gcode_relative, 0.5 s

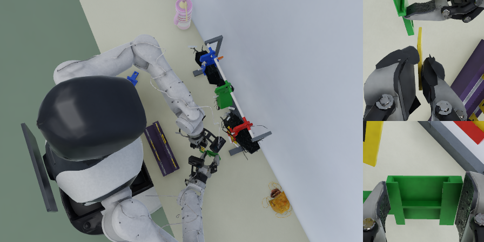R 398 -142 96, 76 63 -14, 62 -66 42, 60. L 354 -88 161, 9 -36 -93, -86 -50 11, 2. Camera 193 -221 1330, 11 23 -97, 92 -40 1

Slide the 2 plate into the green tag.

T1 G91 G1 X0.0 Y0.0 Z0.0 A0.0 B0.0 C0.0 S19.4
T2 G91 G1 X29.3 Y-15.4 Z8.1 A-1.6 B1.2 C7.3 S0.0
